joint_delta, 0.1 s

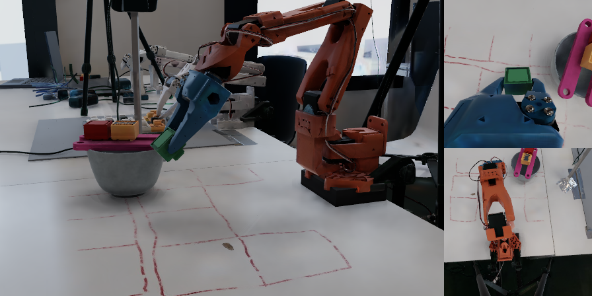R joints -7 -25 38 42 -91, 232 14 95, 58 3 -81, 6 -100 1, 30. Camera 348 574 233, -30 -92 -25, -95 31 0

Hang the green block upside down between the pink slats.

R630267739272495470
